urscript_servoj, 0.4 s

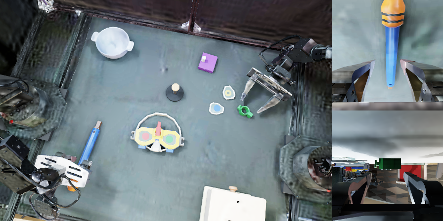R joints -71 31 27 44 91 -158, 170 -253 36, -82 44 -37, -47 -88 0, 59. L joints -42 -2 43 14 55 44, -133 248 45, 22 -6 -97, 9 99 -4, 44. Camera -101 -10 727, 26 5 -96, 21 -98 1
servoj([-1.2349, 0.5483, 0.4705, 0.7675, 1.5799, -2.7514]) # right
rq_move(4) # right
servoj([-0.7252, -0.0295, 0.7481, 0.2431, 0.9605, 0.7593]) # left
rq_move(71) # left

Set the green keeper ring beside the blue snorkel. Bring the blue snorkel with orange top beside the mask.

servoj([-1.2134, 0.5693, 0.4900, 0.7844, 1.5470, -2.7693]) # right
rq_move(0) # right
servoj([-0.7250, 0.0311, 0.7613, 0.2497, 0.9288, 0.7506]) # left
rq_move(68) # left
